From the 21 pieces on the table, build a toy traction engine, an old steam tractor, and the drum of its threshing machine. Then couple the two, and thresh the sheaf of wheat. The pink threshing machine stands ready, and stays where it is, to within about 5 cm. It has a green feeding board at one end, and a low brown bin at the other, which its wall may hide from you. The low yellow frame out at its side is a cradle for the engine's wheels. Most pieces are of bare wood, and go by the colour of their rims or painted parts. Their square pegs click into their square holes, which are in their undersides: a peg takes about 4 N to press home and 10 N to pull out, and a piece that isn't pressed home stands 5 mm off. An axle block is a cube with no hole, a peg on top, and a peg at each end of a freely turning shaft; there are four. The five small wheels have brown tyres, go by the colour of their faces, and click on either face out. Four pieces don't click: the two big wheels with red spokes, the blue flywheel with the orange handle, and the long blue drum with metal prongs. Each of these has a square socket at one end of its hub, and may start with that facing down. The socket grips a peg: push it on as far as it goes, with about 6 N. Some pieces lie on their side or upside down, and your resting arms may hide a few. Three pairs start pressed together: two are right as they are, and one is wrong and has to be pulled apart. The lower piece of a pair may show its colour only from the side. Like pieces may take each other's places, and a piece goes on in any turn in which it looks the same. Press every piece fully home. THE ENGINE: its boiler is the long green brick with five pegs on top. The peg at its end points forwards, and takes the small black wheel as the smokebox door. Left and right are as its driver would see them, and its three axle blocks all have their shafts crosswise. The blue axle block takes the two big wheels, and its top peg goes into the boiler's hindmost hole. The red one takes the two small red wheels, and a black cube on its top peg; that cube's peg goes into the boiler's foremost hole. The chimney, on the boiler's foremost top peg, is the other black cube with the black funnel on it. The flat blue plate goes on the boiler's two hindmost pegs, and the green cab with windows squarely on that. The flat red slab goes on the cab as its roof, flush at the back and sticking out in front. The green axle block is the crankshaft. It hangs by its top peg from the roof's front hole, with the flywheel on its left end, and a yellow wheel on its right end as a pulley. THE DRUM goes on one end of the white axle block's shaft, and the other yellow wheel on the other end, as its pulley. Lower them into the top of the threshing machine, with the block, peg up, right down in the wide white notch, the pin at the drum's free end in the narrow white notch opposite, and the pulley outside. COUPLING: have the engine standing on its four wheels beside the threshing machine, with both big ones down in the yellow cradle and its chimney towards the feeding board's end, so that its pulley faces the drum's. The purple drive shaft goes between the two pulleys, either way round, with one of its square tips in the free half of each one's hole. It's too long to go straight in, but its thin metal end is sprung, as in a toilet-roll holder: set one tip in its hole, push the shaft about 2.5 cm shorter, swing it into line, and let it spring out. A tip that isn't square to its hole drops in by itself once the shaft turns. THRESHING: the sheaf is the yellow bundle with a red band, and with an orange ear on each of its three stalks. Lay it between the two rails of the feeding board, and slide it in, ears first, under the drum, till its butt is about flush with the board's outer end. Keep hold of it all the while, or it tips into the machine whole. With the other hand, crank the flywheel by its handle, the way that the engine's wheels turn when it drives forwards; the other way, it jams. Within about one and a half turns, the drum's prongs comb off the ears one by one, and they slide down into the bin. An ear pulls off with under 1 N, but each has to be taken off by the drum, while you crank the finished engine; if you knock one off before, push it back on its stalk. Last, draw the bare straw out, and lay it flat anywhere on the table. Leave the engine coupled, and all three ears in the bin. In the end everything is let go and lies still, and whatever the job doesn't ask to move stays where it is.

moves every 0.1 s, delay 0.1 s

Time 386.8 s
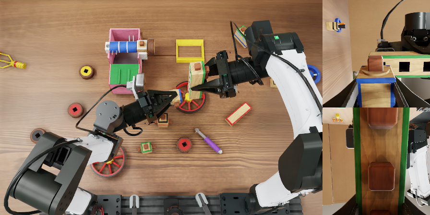C571 R515659322406533492509499400031 L510676320592495540495400499031

L501494503
L502494503
L503494503
L503494503
L503494504
L503494504
L503494504
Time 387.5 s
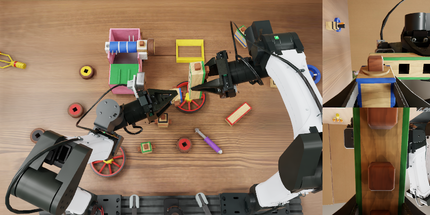C571 R515659322406533492509499400031 L510675320592495539495400500031

L503495504
L503495504
L503495503
L503495503
L504495502
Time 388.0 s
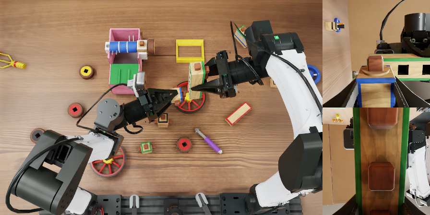C571 R515659322406533492509499400031 L511675321592495539495400499031

L503496502
L502499501
hold
hold
hold
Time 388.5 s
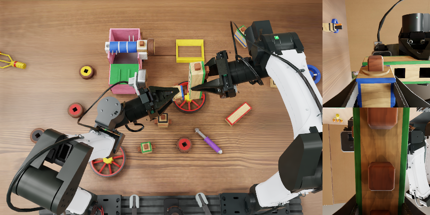C571 R515659322406533492509499400031 L511674322592494539494400498031

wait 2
L501501498
L502502497
L502502498
L501502499
hold
L500499499
